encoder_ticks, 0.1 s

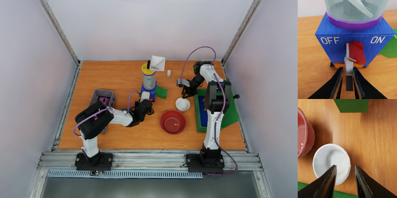R joints 1 131 109 -81 -28 -88, 393 -220 74, -21 47 -86, 97 -2 -25, 30. L joints -51 107 46 26 -35 -22, 355 24 77, 86 -16 -48, -18 -98 0, 17. Camera -160 -12 966, 51 2 -86, 1 -100 -1
2060,3542,3288,1132,1732,1049,30,1470,3266,2571,2346,1651,1803,17

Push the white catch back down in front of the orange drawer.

2073,3554,3216,1226,1726,1057,30,1470,3269,2570,2363,1655,1803,6
